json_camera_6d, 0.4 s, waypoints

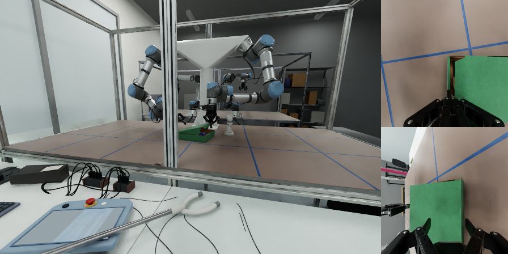R -67 9 1338, 64 75 -15, -65 64 42, 88. L 156 -3 1238, 0 98 20, -91 -8 40, 0. Camera 341, 0 -98 -20
{"right": {"position": [-0.067, 0.009, 1.338], "rotation": [-0.408, 0.173, -0.897, -0.647, 0.638, 0.418], "gripper": 0.088}, "left": {"position": [0.156, -0.003, 1.238], "rotation": [-0.404, 0.181, -0.897, -0.915, -0.078, 0.396], "gripper": 0.000}}

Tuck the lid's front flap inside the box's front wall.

{"right": {"position": [-0.066, 0.008, 1.338], "rotation": [-0.409, 0.183, -0.894, -0.643, 0.637, 0.424], "gripper": 0.088}, "left": {"position": [0.142, 0.008, 1.246], "rotation": [-0.404, 0.179, -0.897, -0.915, -0.079, 0.396], "gripper": 0.000}}
